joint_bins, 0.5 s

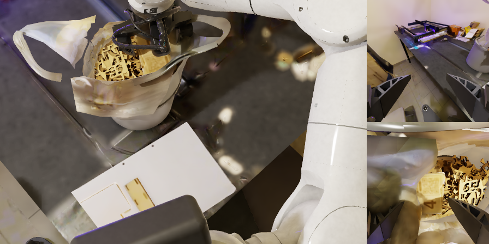R joints 22 -62 -39 -81 6 -39 61, 484 -142 230, 0 1 -100, 10 99 1, 81. L joints 116 -83 -126 -135 10 49 -55, 361 315 213, 80 -19 -57, -24 -97 -2, 90. Camera 0 -6 1106, 33 -14 -93, -35 -94 2

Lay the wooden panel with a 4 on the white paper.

124 128 128 129 124 129 125 231 128 128 128 128 128 128 128 255
